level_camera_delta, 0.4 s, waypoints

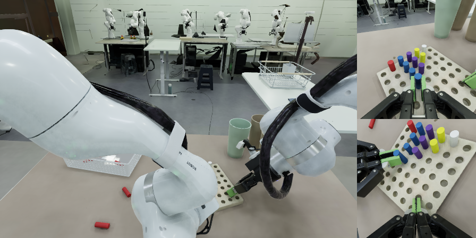R 182 534 478, -65 76 7, 53 38 76, 0. L 73 520 501, 28 38 88, 95 -1 -30, 12. Camera 565, 1 48 88, 100 -1 0

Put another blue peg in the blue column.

R500501500500500499500 L501509500501501500488
